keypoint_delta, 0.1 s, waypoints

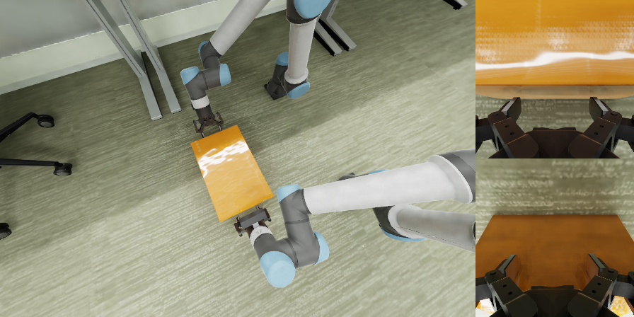R -134 673 373, 21 85 -49, 91 1 41, 85. L 46 679 -23, -20 88 43, 91 0 42, 85. Camera 797, 0 94 33, 100 0 0

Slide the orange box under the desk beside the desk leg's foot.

R505509497501501500501499500 L500505505
